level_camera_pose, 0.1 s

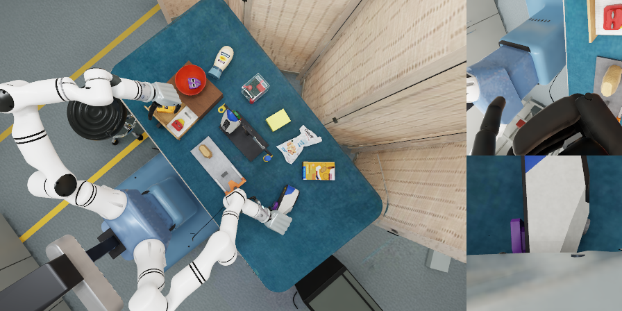R 198 1184 -219, 18 91 37, 85 4 -52, 80, tips -32 55 140, -35 149 137, -30 80 72, -46 83 66, -64 89 60. L -269 942 191, -20 68 -71, 72 59 36, 90, tips 36 49 139, 37 155 135, 32 81 71, 49 85 65, 65 90 57. Camera 1235, -1 100 4, 100 1 0
R549796195518591537585504448080t500500500i500500500m500500500r500500500l500500500 L433735298480568429572559536090t500500500i500500500m500500500r500500500l500500500

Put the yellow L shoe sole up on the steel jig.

R549797195518591537586504448087 L433735298481568429572559536096t500501500i500499500
